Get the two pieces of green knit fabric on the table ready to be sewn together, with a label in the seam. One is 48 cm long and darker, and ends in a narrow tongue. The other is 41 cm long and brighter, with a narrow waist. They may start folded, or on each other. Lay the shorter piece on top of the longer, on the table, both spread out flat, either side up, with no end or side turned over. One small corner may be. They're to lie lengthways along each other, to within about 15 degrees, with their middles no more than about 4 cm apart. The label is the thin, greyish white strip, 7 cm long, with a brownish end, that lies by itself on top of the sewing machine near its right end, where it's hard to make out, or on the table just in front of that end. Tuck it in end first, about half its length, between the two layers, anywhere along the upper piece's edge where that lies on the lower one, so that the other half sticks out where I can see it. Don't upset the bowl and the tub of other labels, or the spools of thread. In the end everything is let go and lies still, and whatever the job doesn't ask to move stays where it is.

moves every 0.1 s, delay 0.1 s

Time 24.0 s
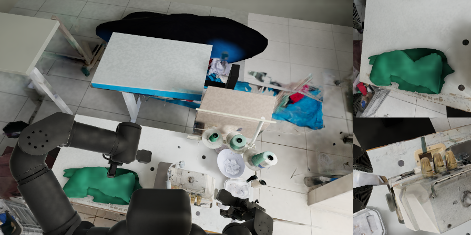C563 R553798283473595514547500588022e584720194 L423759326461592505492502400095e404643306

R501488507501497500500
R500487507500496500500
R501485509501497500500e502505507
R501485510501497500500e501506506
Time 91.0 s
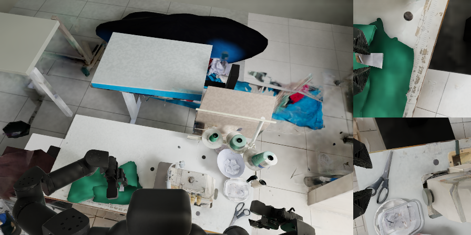C563 R586799273472595512538499593036e584710186 L421826311501599485401499490022e370712279

L484496481499509500500
L485497481499508500500
L488498483498507499500
L492498489498505500500
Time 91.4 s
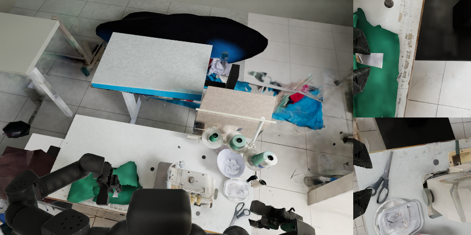C563 R586799273472595512538499593036e584710186 L414825302499599483400500504022e367709275

L495503494
L497506495500502500500
L497507493
L497506494500501500500
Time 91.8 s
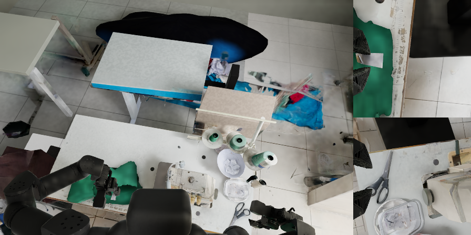C563 R586799273472595512538499593036e584710186 L413826301499599483400500507022e366709275

L497506495500501500500
L497506495
L497506495499501500500
L498504496
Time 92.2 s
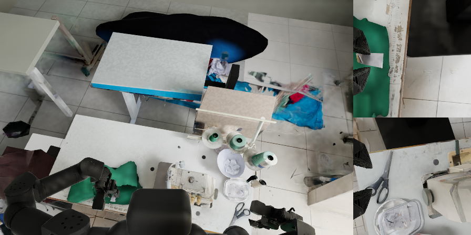C563 R586799273472595512538499593036e584710186 L411829299498599483400500508022e366709274

L499502497
hold
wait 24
L499507495
L499514489
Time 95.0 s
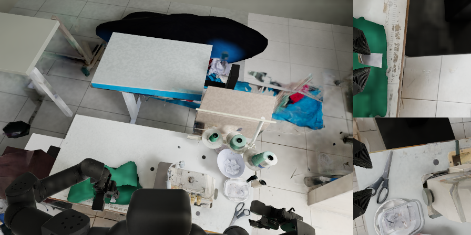C563 R586799273472595512538499593036e584710186 L411831298498599483400500509022e366710274

L499517486
L500516488
L500514492
L501513494
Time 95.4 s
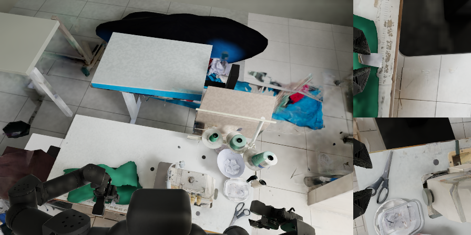C563 R586799273472595512538499593036e584710186 L410837293498598483400500509022e367712273

L501511496
L501510497
L500509498
L500509498
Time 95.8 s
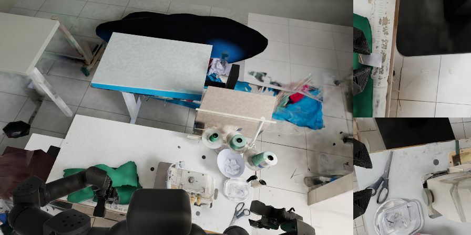C563 R586799273472595512538499593036e584710186 L410841292498598482400500509022e368714273

L501505502
L502502505
L503500508
L503499510500500500500
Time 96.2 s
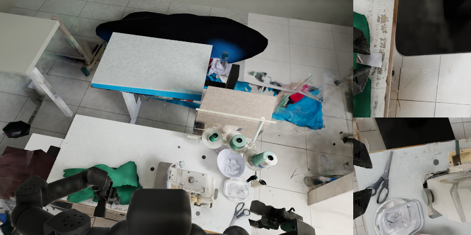C563 R586799273472595512538499593036e584710186 L410843292498598482400500509022e370716274

L503499511
L502499512500500499500
L502499512
L502499513
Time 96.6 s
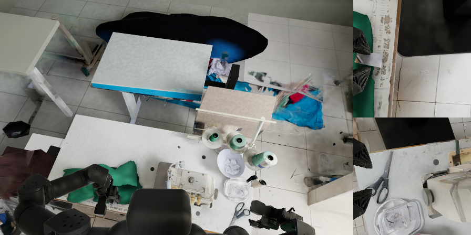C563 R586799273472595512538499593036e584710186 L410843294498598480400500509022e371717276

L503499512500500500500
L503499512
L503499513
L503499513
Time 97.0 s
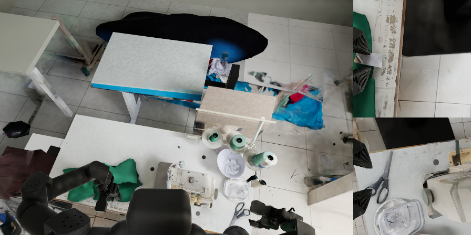C563 R586799273472595512538499593036e584710186 L411843297498598480400500510022e373717278

L503498513
L503498513500499500500
L502499512499499500500
L502499512498500500500
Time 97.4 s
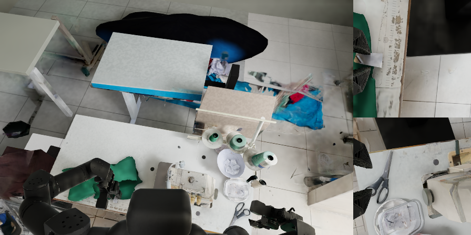C563 R586799273472595512538499593036e584710186 L411843300498598478400500509022e375718281

L502499512496500501500
L503500512494500501500
L502501511493500501500
L502501511493499501500
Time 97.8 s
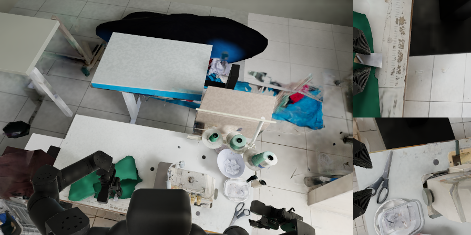C563 R586799273472595512538499593036e584710186 L412843302497595468400500510022e381720286

L501500510497499501500
L500499508
L500499503
L500500503
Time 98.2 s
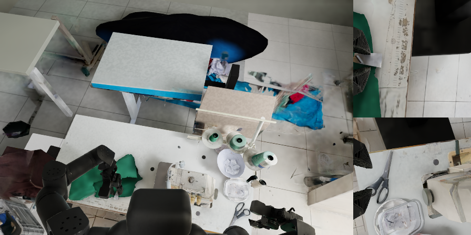C563 R586799273472595512538499593036e584710186 L412843304497594465400500509022e386722290

L500500503
L501500503
L501499502
L501500502
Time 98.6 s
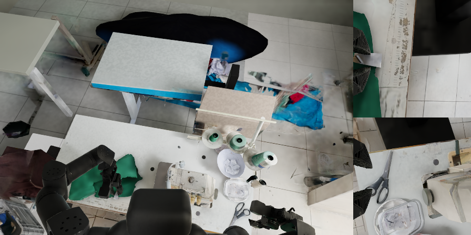C563 R586799273472595512538499593036e584710186 L412843304497594466400500509022e386722290

hold
hold
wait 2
L501496500500494500500
L501493500500488500500
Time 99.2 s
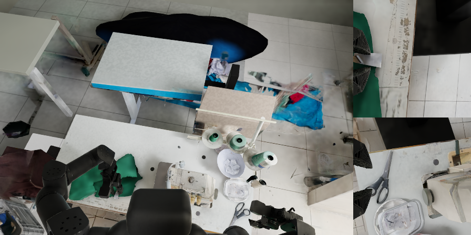C563 R586799273472595512538499593036e584710186 L412843305498594466400500505022e385721289

L498495502500492500500
L499499503
L501500505
L501499507
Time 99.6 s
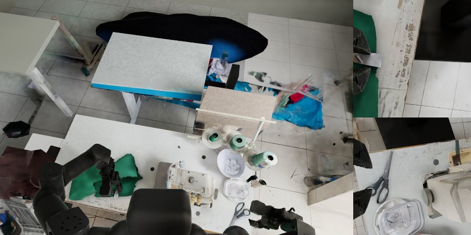C563 R586799273472595512538499593036e584710186 L412842306500594466400500498022e384721289

L500499507
L500500507
L500500507
L499500506
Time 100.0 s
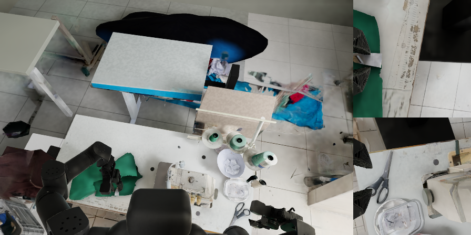C563 R586799273472595512538499593036e584710186 L412841309501594466400500498022e386721291

L499500503
hold
hold
hold
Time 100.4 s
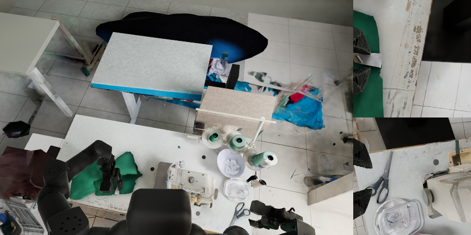C563 R586799273472595512538499593036e584710186 L412841310500594466400500498022e386721290

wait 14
L499498492
L499497484
L501497472
L503498466
L502498461
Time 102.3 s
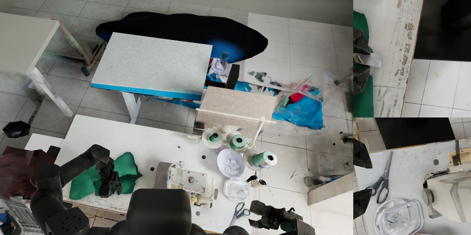C563 R586799273472595512538499593036e584710186 L411840301499594466400499498022e380719285

L503498461
L503498472
L502501474
L501503472
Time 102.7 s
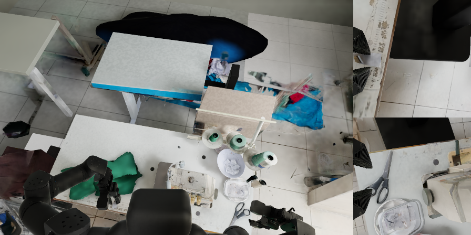C563 R586799273472595512538499593036e584710186 L411840290500594466400499498022e374718279

L502508475
L502513483
L503513494
L501512497
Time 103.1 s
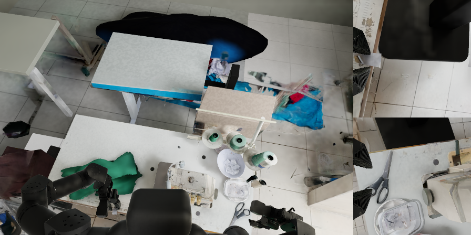C563 R586799273472595512538499593036e584710186 L412844283500594466400500499022e372719276

L502507502
L502502503
L502500506
L502500508
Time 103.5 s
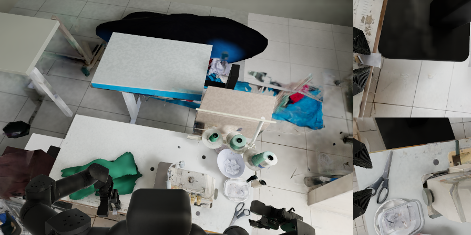C563 R586799273472595512538499593036e584710186 L411846284500594466400499499022e374720277

L503500509
L503500509
L503499509
L503499509
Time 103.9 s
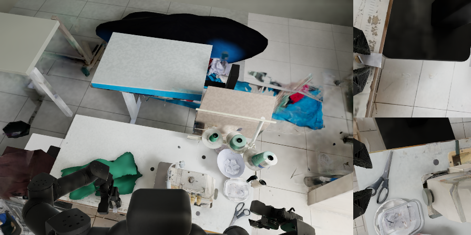C563 R586799273472595512538499593036e584710186 L411846287500594466400499499022e376721279

L503499509
L504500509
L504500509
L504499510
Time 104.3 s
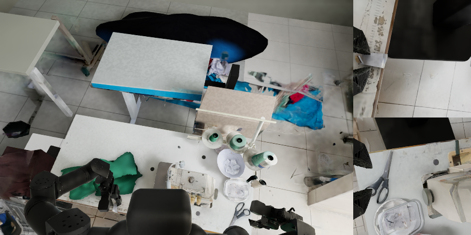C563 R586799273472595512538499593036e584710186 L412846290500594466400499499022e377721280

L503499507
L503499507
L503499507
L503499506
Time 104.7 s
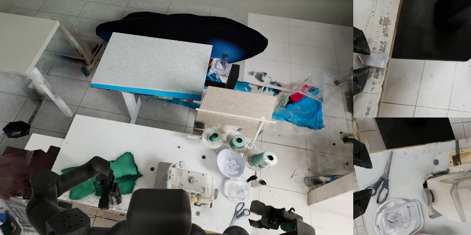C563 R586799273472595512538499593036e584710186 L412846292500594465400499499022e378722281

L503500504
L503500502
L503499502
L503499501
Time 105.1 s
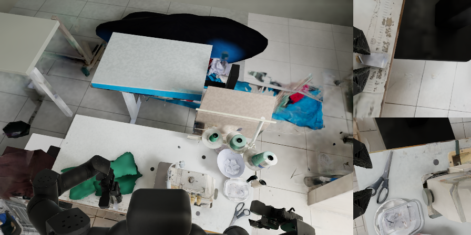C563 R586799273472595512538499593036e584710186 L412846293500594466400499498022e379722282

L503499501
L502500501
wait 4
L502488505
L503477511500498500500
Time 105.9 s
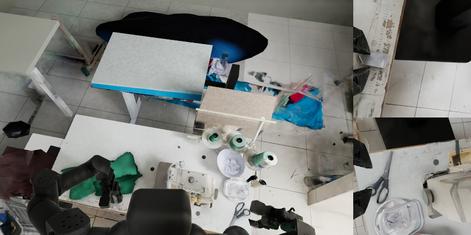C563 R586799273472595512538499593036e584710186 L412844293500594465400499498022e378721282

L504472516500497499500
L503472515500497500500
L502478519
L502484523501499499500
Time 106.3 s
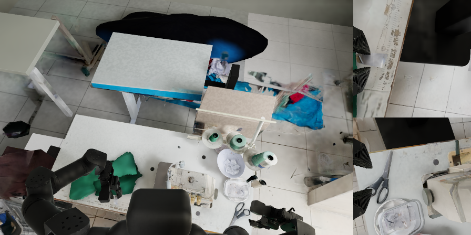C563 R586799273472595512538499593036e584710186 L414835299502594465400500494022e376718283

L500493528
L498499531
L499506526
L498510520
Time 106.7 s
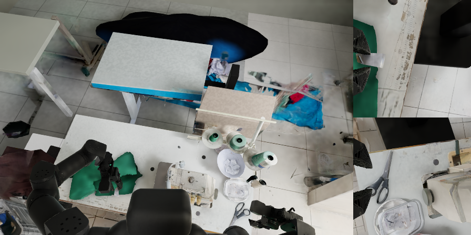C563 R586799273472595512538499593036e584710186 L414833309503594466400501494022e380717288

L498511512502500501500
L498511510504500501500
L499511507505500501500
L500510506505500500500
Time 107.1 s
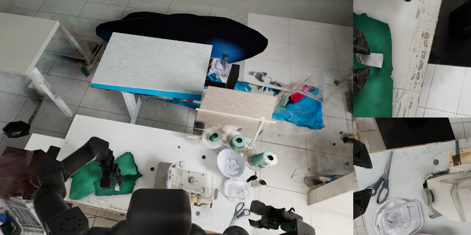C563 R586799273472595512538499593036e584710186 L413838316502596471400500493022e384719291

L501505502
L499505501
L500507502
L499506501500500501500
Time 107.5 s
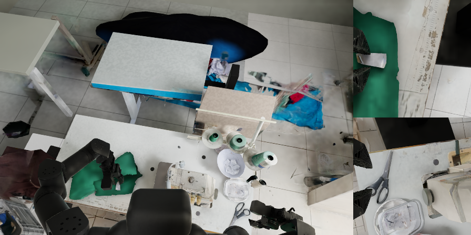C563 R586799273472595512538499593036e584710186 L413840318502596474400501493022e385720291

L498505499498500501500
L498507498495500500500
L499507499494500500500
L498506500494500501500
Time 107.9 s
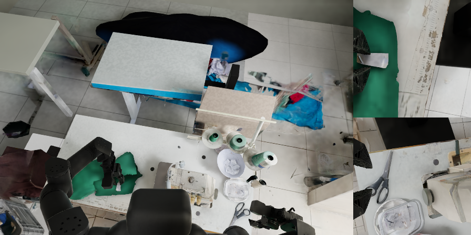C563 R586799273472595512538499593036e584710186 L414842318503595468400501493022e391722294

L498504500497500501500
L498501500
L497500499
L498501499
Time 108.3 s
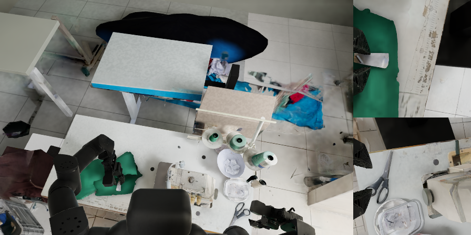C563 R586799273472595512538499593036e584710186 L413843318503594466400500493022e396723297

hold
L499500499
L499500499
hold
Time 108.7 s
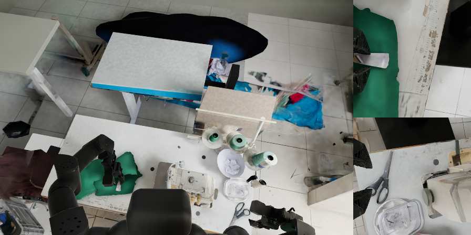C563 R586799273472595512538499593036e584710186 L413843318502594466400500493022e396723297

hold
hold
hold
hold
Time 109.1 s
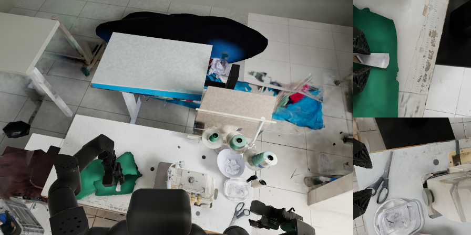C563 R586799273472595512538499593036e584710186 L413843318502594466400500493022e396723297

hold
hold
hold
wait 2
L500500500500500500514
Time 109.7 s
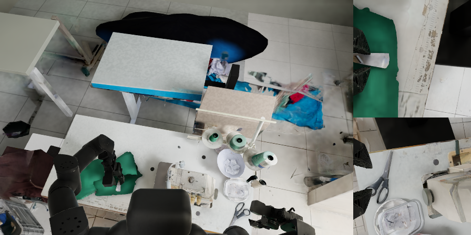C563 R586799273472595512538499593036e584710186 L413843318502594466400500493022e396723297

L500500500500500500512
L500500500500500500509
hold
hold
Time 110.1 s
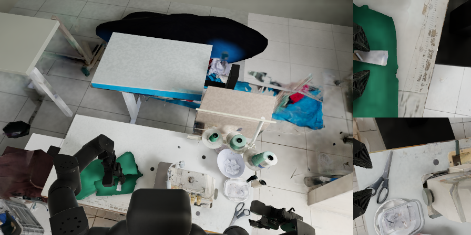C563 R586799273472595512538499593036e584710186 L413843318502594466400500494033e396723297

hold
hold
L501499500
L501498500
L501482501
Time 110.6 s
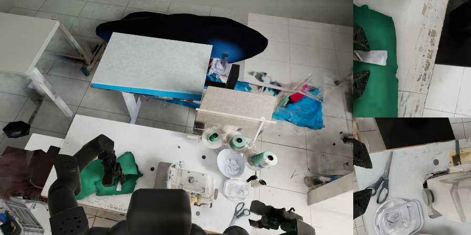C563 R586799273472595512538499593036e584710186 L413843317502594466400500494033e394722296

L501467502
L502473506503508499500
L505485507504516499500
L509491506504518500500
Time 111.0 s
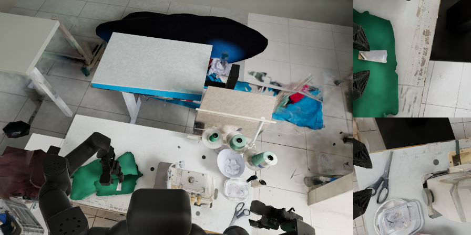C563 R586799273472595512538499593036e584710186 L413833319498595468400500505033e389718295

L507494507504517500500
L507496506504518500500
L507497507504518500500
L508498505503518500505
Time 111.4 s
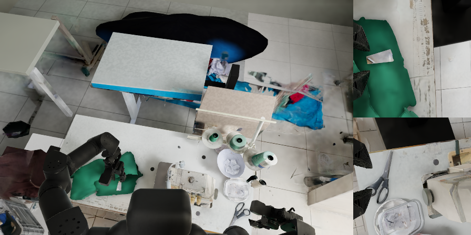C563 R586799273472595512538499593036e584710186 L415832322490596475405498530033e389716297

L507498506504518500505
L507498506504518500505
L507498505504518501500
L508498505504518501500
